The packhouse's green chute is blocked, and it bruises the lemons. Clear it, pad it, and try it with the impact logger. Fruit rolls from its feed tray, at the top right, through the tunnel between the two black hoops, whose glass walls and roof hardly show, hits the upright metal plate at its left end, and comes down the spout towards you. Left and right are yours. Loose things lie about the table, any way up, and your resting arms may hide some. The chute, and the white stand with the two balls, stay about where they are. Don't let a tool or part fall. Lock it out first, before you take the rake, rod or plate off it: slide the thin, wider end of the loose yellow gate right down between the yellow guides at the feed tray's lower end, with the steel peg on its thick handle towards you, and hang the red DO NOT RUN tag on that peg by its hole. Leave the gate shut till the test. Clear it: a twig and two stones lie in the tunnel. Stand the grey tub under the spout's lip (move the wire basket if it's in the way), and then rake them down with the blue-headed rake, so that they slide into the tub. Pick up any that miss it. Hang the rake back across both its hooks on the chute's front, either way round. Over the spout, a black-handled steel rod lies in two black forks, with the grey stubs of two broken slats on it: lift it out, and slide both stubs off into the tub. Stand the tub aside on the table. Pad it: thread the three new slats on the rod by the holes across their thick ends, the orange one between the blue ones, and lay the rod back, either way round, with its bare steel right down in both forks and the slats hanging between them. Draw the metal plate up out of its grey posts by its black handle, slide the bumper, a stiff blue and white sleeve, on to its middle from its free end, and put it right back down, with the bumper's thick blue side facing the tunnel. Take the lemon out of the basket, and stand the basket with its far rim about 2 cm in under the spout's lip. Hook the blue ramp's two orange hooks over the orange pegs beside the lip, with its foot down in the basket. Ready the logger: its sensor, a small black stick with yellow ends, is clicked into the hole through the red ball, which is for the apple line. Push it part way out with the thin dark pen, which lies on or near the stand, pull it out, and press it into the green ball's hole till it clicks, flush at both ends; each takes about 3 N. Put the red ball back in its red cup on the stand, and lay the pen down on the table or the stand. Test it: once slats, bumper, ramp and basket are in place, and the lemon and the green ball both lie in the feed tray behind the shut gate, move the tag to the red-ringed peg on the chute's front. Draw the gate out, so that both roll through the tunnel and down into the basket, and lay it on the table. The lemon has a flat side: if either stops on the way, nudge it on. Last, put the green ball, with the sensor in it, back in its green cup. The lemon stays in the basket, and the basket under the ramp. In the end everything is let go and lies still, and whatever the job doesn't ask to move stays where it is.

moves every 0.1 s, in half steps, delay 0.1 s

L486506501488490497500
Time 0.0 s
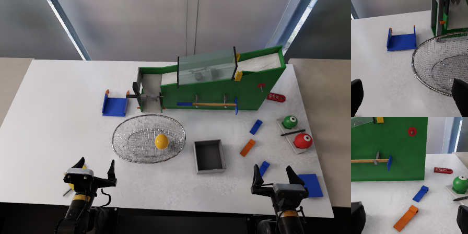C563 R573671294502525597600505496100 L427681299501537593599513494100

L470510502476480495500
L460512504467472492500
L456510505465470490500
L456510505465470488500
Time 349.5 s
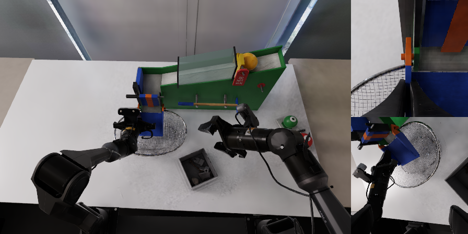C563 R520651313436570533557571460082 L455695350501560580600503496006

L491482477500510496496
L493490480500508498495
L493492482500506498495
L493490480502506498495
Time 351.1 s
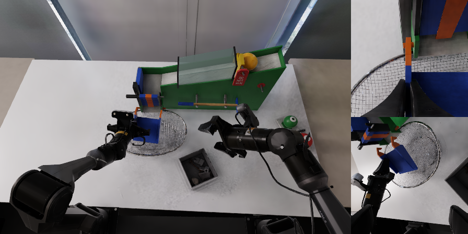C563 R520651313436570533557571460082 L453693344510560579599502486006

hold
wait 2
L503498510
L503498520
L506496528
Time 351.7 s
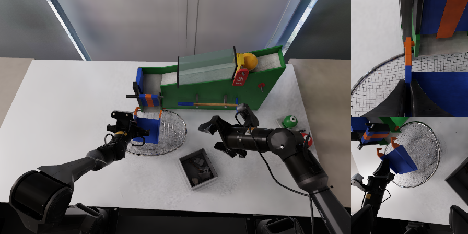C563 R520651313436570533557571460082 L453693344510561579599502486006

L508496532502502500495
L508496528
L511498519
L517498513
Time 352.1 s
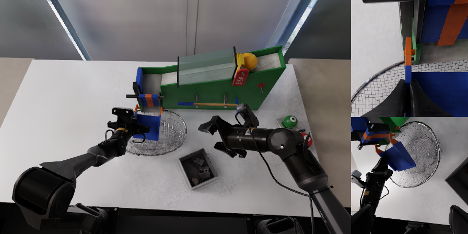C563 R520651313436570533557571460082 L454693348510560579599502485006

L517500509
L514500507502492500495
L512500507502486500495
L510498507502482502495
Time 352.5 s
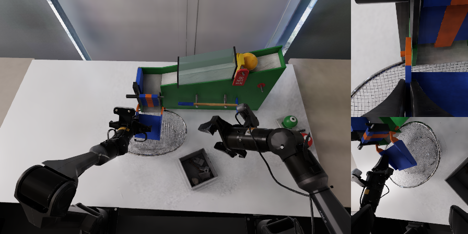C563 R520651313436570533557571460082 L455693348508561579599502488006

L511496509502480502495
L507496510502486502495
L504496508502492502495
L502498508
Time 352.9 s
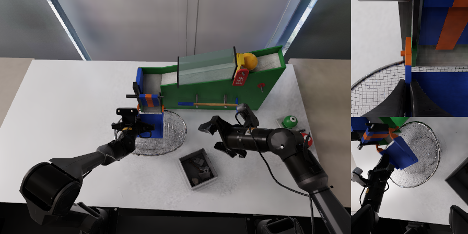C563 R520651313436570533557571460082 L456693348501561579600502497006

L506498508
L506496508
L506496508
L504496508
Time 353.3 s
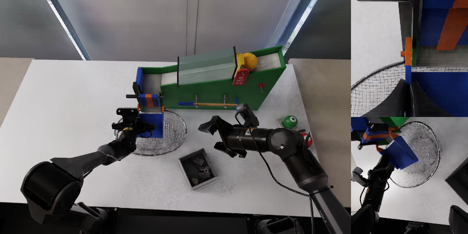C563 R520651313436570533557571460082 L456693349501560580600503497006

L502498504
hold
hold
hold
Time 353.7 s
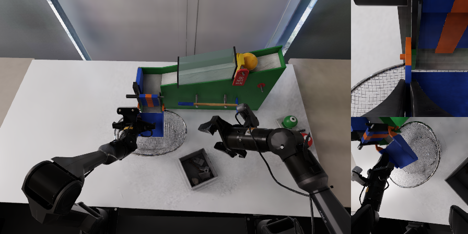C563 R520651313436570533557571460082 L456693349500560580600503497006

L497504512
L493508522502500498495
L497516518
L501520510504500498495
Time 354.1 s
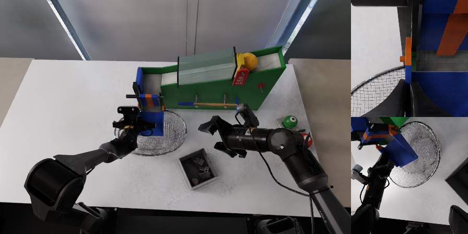C563 R520651313436570533557571460082 L456695351501559581600502497006

L500516502
L498516500506500500495
L498518496
L498522494506500500495
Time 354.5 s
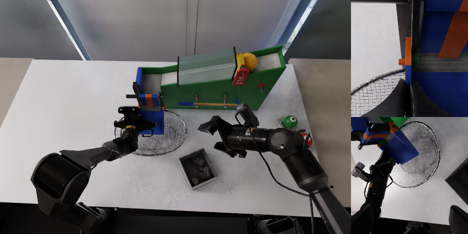C563 R520651313436570533557571460082 L457696353501556583600502498006

L498520494510500499495
L498522494514500501495
L498522496514500501496
L498522496516502501496
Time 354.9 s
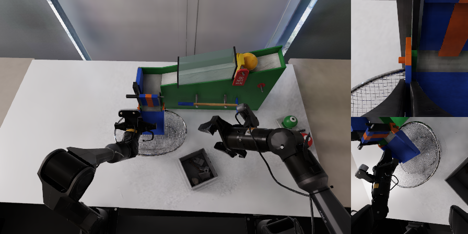C563 R520651313436570533557571460082 L457698353501548588600502498006

L498520496508502500496
L498516496
L498514494
L498514494
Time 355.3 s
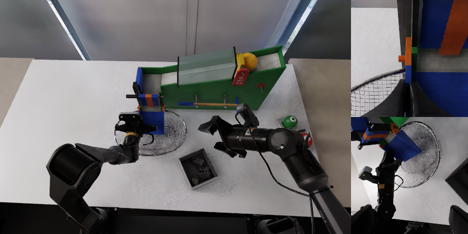C563 R520651313436570533557571460082 L456698353501545589600502498006

L498514494
L498514494
L498514494
L498512494
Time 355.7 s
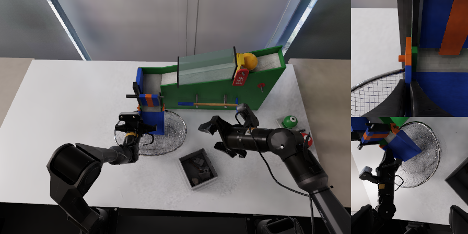C563 R520651313436570533557571460082 L456698353501544590600501498006

L500512494
L500510494
L500510496
L500508496
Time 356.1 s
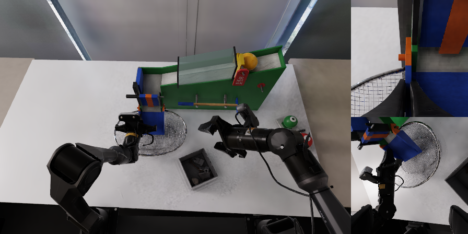C563 R520651313436570533557571460082 L456699352502545589600501498006

L498506496
L500506498
L500504498
hold
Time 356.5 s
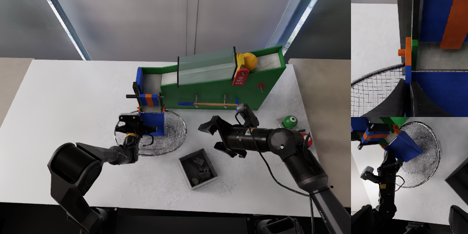C563 R520651313436570533557571460082 L456701352502547588600501497006

L498494502
L498494502
L498494502
L500494502
L500496502
L500496502
L500496502
L500496502
L498496500502500502514
L498496502502500502512
L500496502502500500508
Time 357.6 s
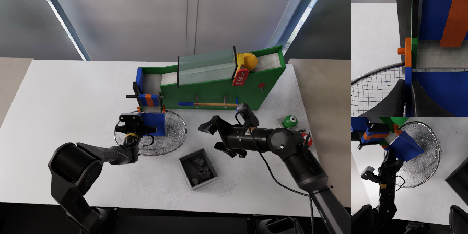C563 R520651313436570533557571460082 L456701352502547588600503496017

hold
hold
hold
hold
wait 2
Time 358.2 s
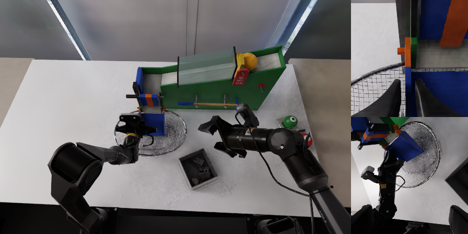C563 R520651313436570533557571460082 L456701352502547588600502497017

hold
hold
hold
hold
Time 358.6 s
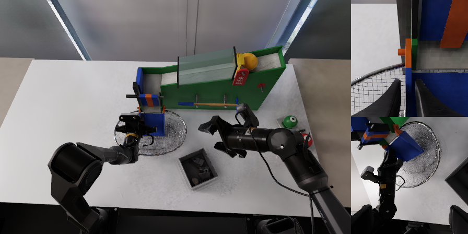C563 R520651313436570533557571460082 L456700352502546589600502497017

R528514504498502494500 L499492486
R556526507497504486500 L498486472
R577536507497504480500 L498480462
R556532501495502484500 L498486472
R556534499495502484500 L498486470
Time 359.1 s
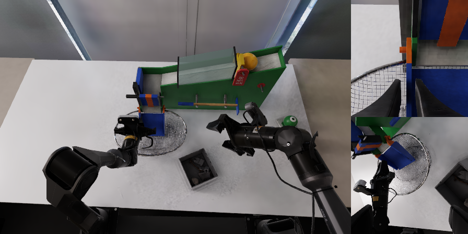C563 R529654315442574534561567457082 L456698348502546589600501497017

R564538500495502482500 L500486466
R578544503495504478500 L499484458
R556534501495502484500 L498490470
R558536501493502484500 L499496482
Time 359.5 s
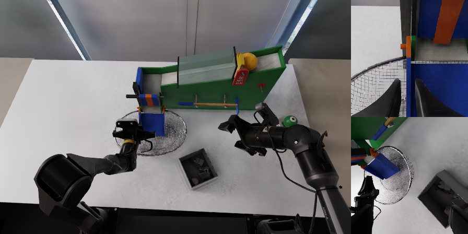C563 R540658316451579536565561455082 L456695343502545589600501498017

R566540502493502482500 L500500492
R578548503491504479500 L502502494
R584552505491504479500 L502502496
R584552505491504479500 L502502496
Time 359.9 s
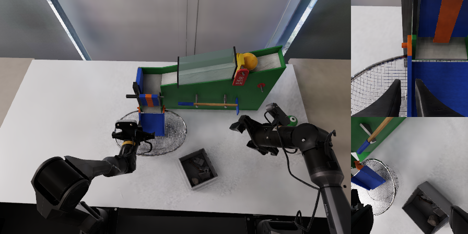C563 R551662318459584536569555452082 L456695343502545589600501498017

R584552505491504479500 L500502496
R556540501491502485500 L500502496
R558538501491502485500
R566540504493504482500
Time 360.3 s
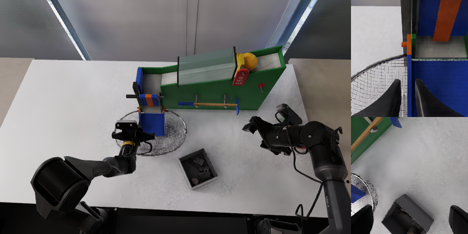C563 R562667319468588535572547449082 L456695342502546589600502497017

R581546507493506480500
R558536505495504486500
R560536506495504484500
R569538508495504482500
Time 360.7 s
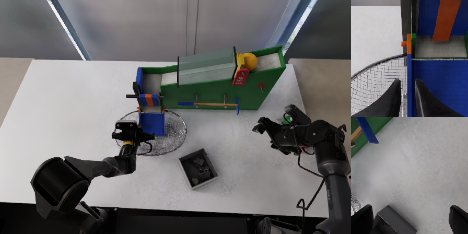C563 R572672320476591534574540446082 L456695342502546589600502497017

R581544509493506480500
R560534506495504484500
R560534506495504484500
R569536508495504482500
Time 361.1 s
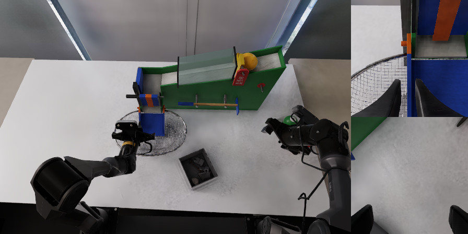C563 R583676321485593533576532443082 L456695342502546589600502497017

R583542511495506480500
R561532508497504484500
R563530508497504484500
R569532510497504482500
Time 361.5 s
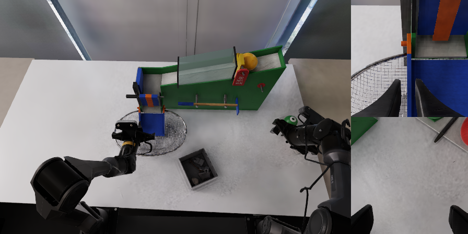C563 R593681323494595531576524440082 L456695342502546589600502497017

R583538511495504480500
R591538513495506478500
R591536515497506476500
R587532515497506478500
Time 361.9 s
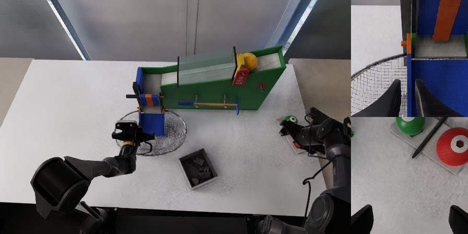C563 R606687324505596528576515437082 L456695342502546589600502497017

R563524512499504484500
R555520511499504486500
R549518509499504488500
R547516509499504488500
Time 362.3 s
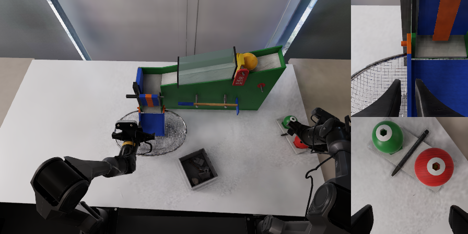C563 R615691325513595527577508436082 L456695342502546589600502497017

R541516508499504490500
R534514506500504492500
R528510506500504494500
R526508506500504494500
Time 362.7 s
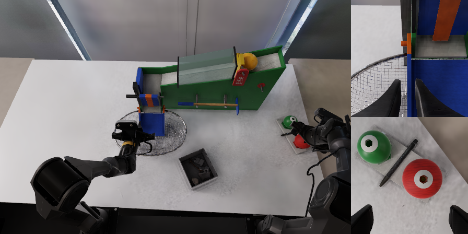C563 R620693326517595526576504435082 L456695342502546589600502497017

R524508505500504494500
R524510505500504494500
R524510505500504494500
R518506505
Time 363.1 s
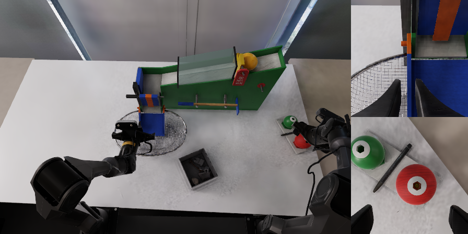C563 R623694326520595525575502434082 L456695342502546589600502497017

R512504503
R508502504
R508502504
R508502504
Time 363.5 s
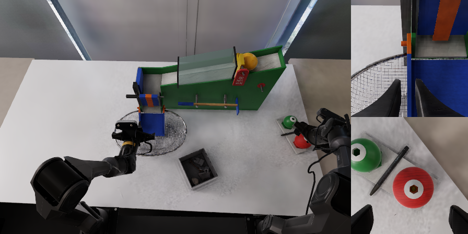C563 R624694326521594525575501434082 L456695342502546589600502497017

R506504504
R506504502
hold
hold
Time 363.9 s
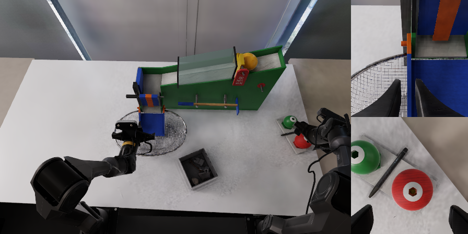C563 R625695327522594525575501434082 L456695342502546589600502497017

hold
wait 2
R506526508
R513548513
R513550513
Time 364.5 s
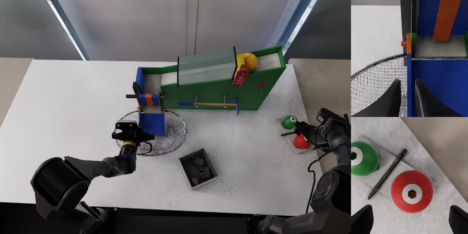C563 R626698328522594526575501434082 L456695342502546589600502497017

R511548509500500498500
R508544506
R506542504
R502538500
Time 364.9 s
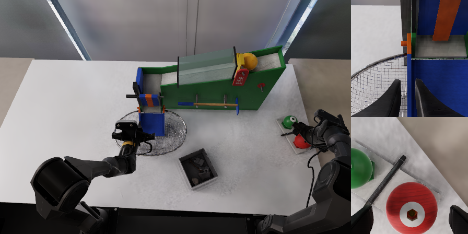C563 R629705331523594526575500433082 L456695342502546589600502497017

R500530498
R500524496
R500522496
R500524496
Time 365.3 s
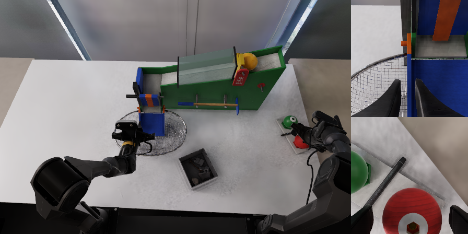C563 R629708331523594526575500433082 L456695342502546589600502497017

R500524498
R500522498
R500516496
R498510496
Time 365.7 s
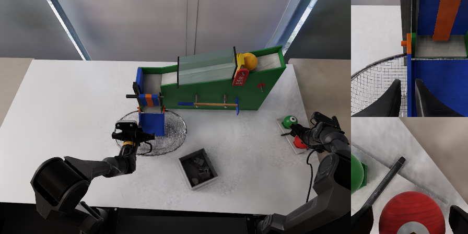C563 R630711332523594526575500433082 L456695342502546589600502497017

R498506496
R496506496
R496504494
R496504494500500500471
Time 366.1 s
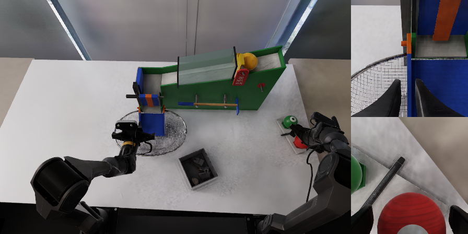C563 R630712332523594526575500433082 L456695342502546589600502497017

R496504496500500500471
R496504496500500500484
R496502496500500500489
R496502496500498500489
